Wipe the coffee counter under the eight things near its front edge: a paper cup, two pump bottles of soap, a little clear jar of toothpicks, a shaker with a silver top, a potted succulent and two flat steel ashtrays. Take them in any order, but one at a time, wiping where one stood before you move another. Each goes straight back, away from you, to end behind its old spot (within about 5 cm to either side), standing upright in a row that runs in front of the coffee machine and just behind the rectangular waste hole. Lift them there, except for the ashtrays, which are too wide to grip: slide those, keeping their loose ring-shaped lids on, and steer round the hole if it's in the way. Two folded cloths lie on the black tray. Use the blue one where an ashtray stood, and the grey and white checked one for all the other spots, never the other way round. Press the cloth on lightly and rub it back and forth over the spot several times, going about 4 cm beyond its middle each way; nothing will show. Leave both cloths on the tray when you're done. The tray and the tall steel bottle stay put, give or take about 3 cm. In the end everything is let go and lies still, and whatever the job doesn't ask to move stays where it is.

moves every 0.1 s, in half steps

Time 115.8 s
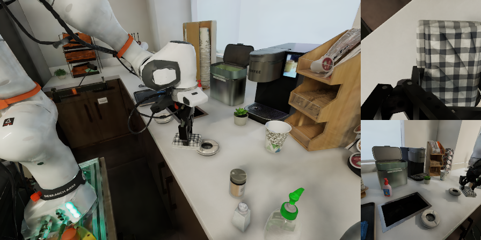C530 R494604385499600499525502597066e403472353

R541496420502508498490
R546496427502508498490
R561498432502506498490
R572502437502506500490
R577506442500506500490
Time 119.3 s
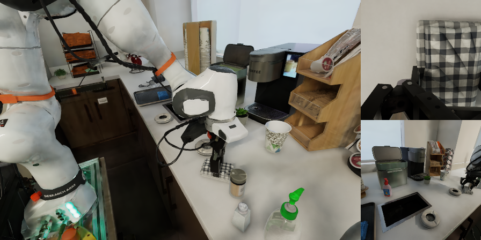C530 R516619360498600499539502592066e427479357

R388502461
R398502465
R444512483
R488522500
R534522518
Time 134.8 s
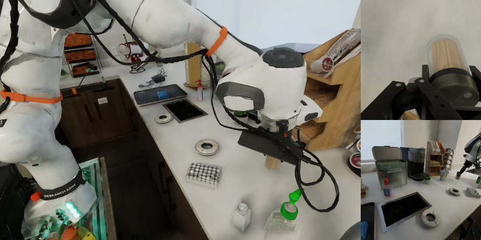C530 R564603356524594526426501567047e443491358

R603502531499468504490
R603502529499468504490
R602502527496468503490
R600506525496470503490
R591508520496472503490
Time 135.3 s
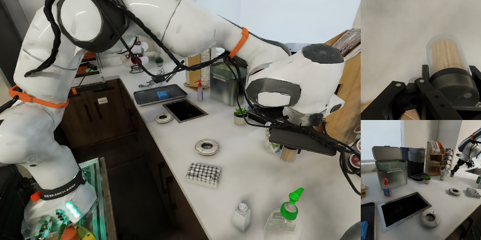C530 R580604364520593531415501553047e455503358

R576508515497476505490
R558518506495482505490
R545524500495486505490
R532526498494490503490
R524522496496492503490
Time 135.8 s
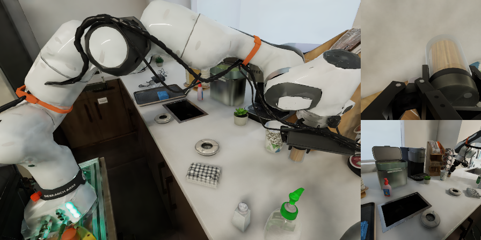C530 R588608367517593532411500545047e462514357

R515516493496494503490
R509512492497494505490
R505510493497496505490
R503510493497496505490
R501512494497496505490
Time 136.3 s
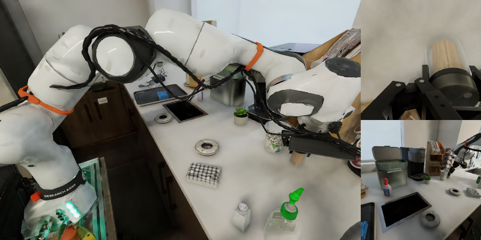C530 R590612367516593532410500544047e464518357

R501508494496496503490
R501502494496496503490
R501502492496496503490
R501502492496498503490
R501502492496498503490
R501502492496498503490
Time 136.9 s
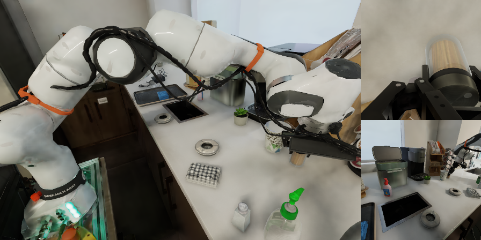C530 R590612367516593532410501543047e465519356

R501502492
R499502494
R497502496
R498502498
hold
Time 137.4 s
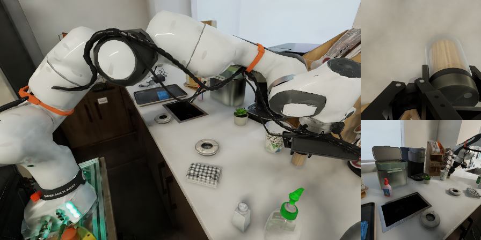C530 R590612366515594531409501542047e465519356

hold
hold
hold
hold
R498502500500500502540
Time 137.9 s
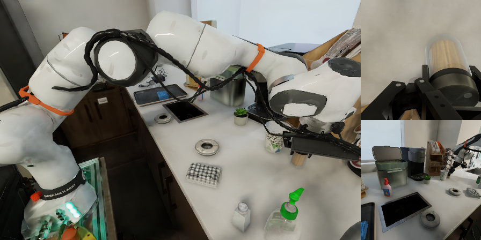C530 R590612366515594531410500543047e465519356

R498502500500500502540
R494474491500500502540
R493444483500500500535
R492414475500500498526
R485392470500500498517
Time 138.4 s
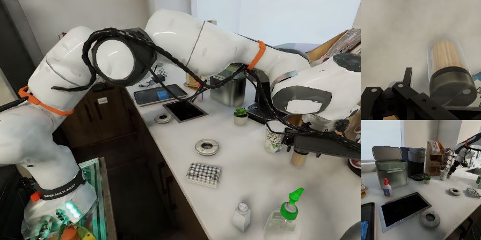C530 R590610364514594531410500543080e465519355

R467388471500508502508
R450394472501514508500
R425426479501526516500
R404458486500536520500
R389486493498544525500
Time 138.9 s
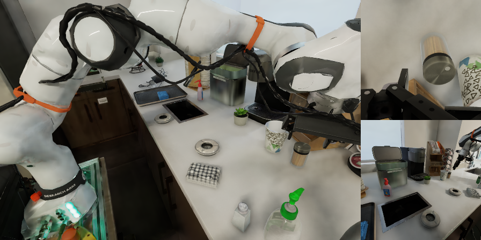C530 R584595358512595529416494554088e459509354

R378500501497546527500
R375504504496548525500
R374502502496548525500
R376500500496550523500
R376500498494550521500
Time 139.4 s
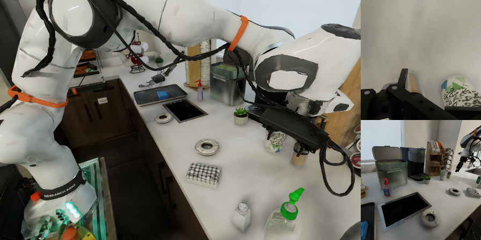C530 R566598358501597524438482576088e452499357

R376502498493550519500
R374502498491550520500
R374502500491550518500
R374502500491550518500
R374504500491550516500
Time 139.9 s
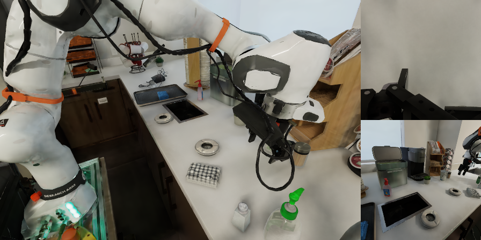C530 R549601357492598518467480592088e443491359

R374504500491550516500
R374504500491550516500
R376504502488550514500
R376506502488550514500
R379506503488550512500
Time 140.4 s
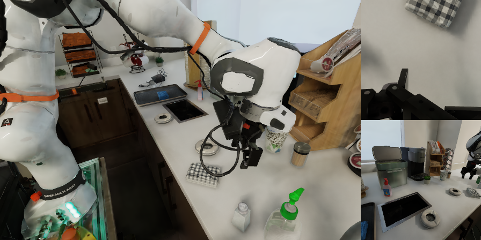C530 R532603356484598513496487599088e436485360

R406502506493536507500
R414502505495534505500
R420500506495532505500
R421502504493532505500
R436500507496522503500
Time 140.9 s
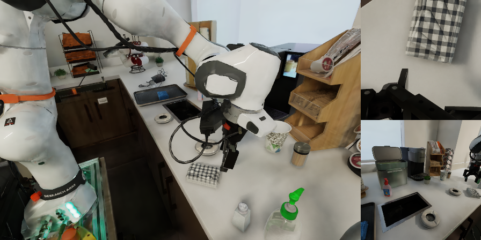C530 R519605355479597509521495598088e429481358

R443500508498518500500
R447500509498518500500
R448500507498516500500
R453500508498514498500
R455498508500514498500
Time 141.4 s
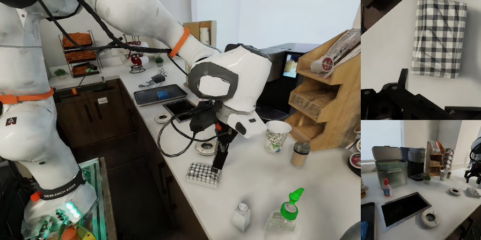C530 R514605355477597507530500595088e426479357

R455498508500514498500
R455498508500512498500
R459498507502510498500
R465498510502508498500
R469498510504504497500
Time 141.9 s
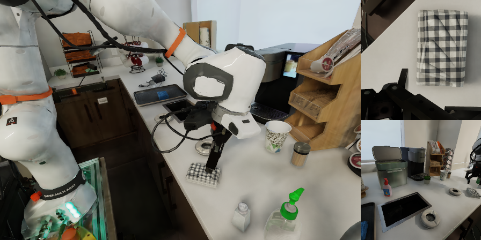C530 R510606355476597507536503593088e424478357

R473498511
R475498510
R477498510
R477498510
R477498508
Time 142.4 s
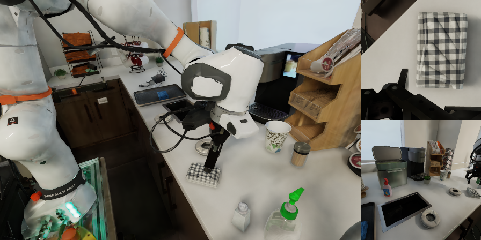C530 R509606355476597507537502593088e423478356

R481498507
R487500504
R494500501
hold
R504502499
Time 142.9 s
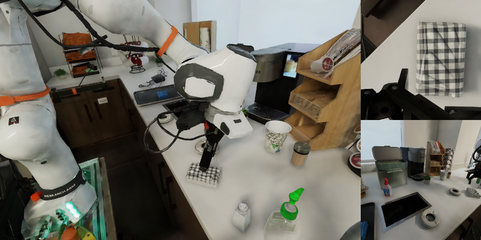C530 R507605356477597509537500593088e420476355

R506504499
R506504499
R506504499
R504504499
R504504499
R504504499
R504504499
R506502499
R506502499
R506500499
R504498501
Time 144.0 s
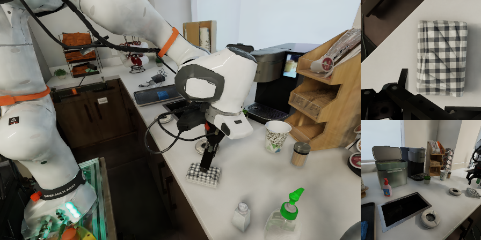C530 R507606356477597509537501593088e421477355

hold
hold
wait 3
R492520503
R489538504
R487550504
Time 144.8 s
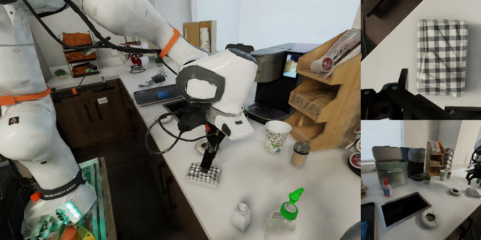C530 R507607356477597508537501593088e422477356

R489546504
R489542504
R491536504
R491532504
R491530504
